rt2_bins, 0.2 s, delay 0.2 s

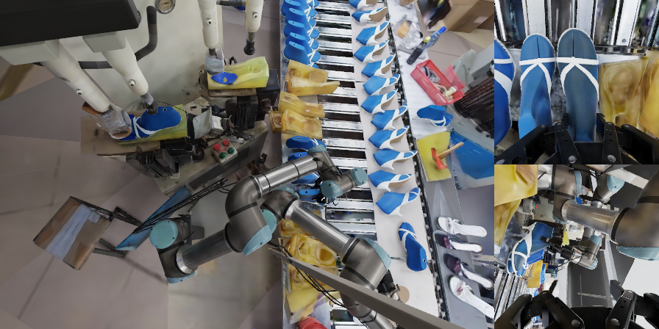R -185 -697 256, 90 32 29, -31 2 95, 87. L 124 -516 154, -6 32 -95, -99 10 10, 52. Camera -25 -84 1347, 27 -8 -96, -10 -99 5

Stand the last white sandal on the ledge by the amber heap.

0 128 128 128 128 128 128 0 128 128 118 128 128 128 219
